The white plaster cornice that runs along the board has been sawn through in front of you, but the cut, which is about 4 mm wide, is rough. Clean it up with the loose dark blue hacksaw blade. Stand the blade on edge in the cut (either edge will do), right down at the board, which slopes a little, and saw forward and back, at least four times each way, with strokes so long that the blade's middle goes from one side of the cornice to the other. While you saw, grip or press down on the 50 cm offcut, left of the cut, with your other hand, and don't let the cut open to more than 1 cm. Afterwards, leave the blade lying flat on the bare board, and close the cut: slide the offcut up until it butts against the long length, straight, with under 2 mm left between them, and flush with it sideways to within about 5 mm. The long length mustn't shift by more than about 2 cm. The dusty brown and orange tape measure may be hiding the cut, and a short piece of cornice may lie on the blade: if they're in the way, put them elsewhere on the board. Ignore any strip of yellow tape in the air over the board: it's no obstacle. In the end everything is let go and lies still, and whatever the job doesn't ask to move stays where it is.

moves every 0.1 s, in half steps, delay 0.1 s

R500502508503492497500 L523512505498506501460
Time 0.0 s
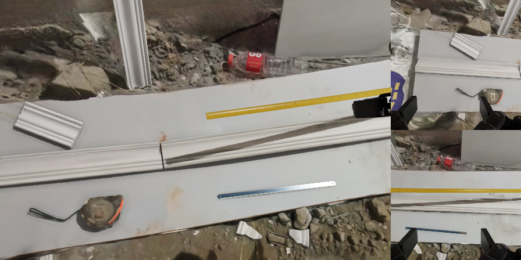C563 R578646336489588546598501521088e598599186 L404646299490587548598500520089e450600154

R499502514503484495500 L549524511495514503460
R499504522506476491500 L574538517495520505460
R501504531507470489500 L591544522495526505460
R502504535509468488500 L597546525495528503467
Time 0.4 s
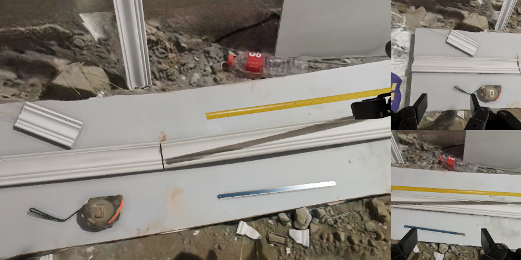C563 R578647337488588546596499527088e599599187 L409649299491589546599503514059e449600154

R502504535510466486500 L598544527497528503477
R501502537510466486500 L598544529497526503487
R501500537510466486500 L598544529497526503500
R503498530507474489500 L572532525498520501500
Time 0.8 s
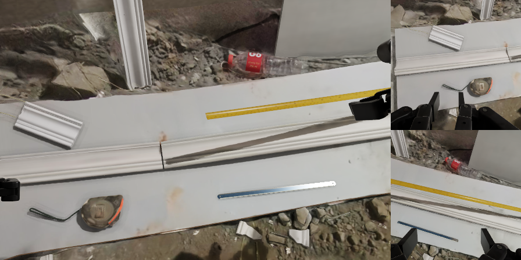C563 R578648341486587548590492542088e602596190 L422656301494590543600506501031e444599154

R503496531507474489500 L572532525498520501500
R504494534507472489500 L576534526498520501500
R503492538509468488500 L590540527498524501500
R505492532506476491500 L573532523498520500500
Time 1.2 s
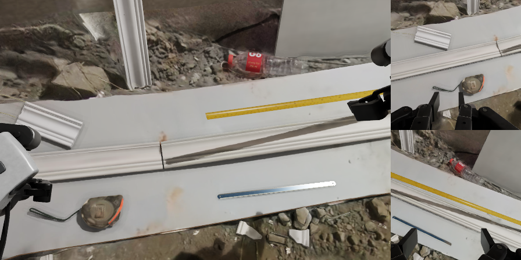C563 R577649344484586548584486553088e605594194 L432661304496591541599508491031e440595157

R504492534507474489500 L577534522498520500500
R504492534507472487500 L580534525496522501500
R505492538510468486500 L593540526496524501500
R505494532509476490500 L575530522498520501500
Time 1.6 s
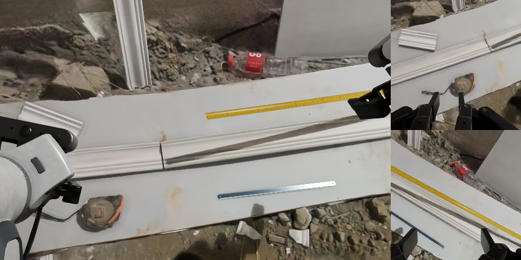C563 R577650347482586548575481563088e608592197 L442667306498592539598510481031e437591161

R504494534509476490500 L576532524496520501500
R504494536509474490500 L580532525496522501500
R503494538509470488500 L594534528496524501500
R505492532506476491500 L576526526496520499500
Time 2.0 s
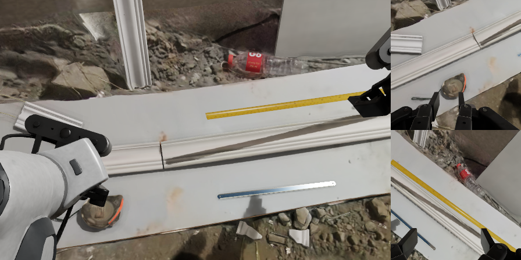C563 R577650350480585548566475571088e610590201 L451672308500593536595511471031e435586168

R504494534507474489500 L580528527496520499500
R506492536509472488500 L584530528496522501500
R505494540510468486500 L596536529496524501500
R504494534509476490500 L578528525496520499500
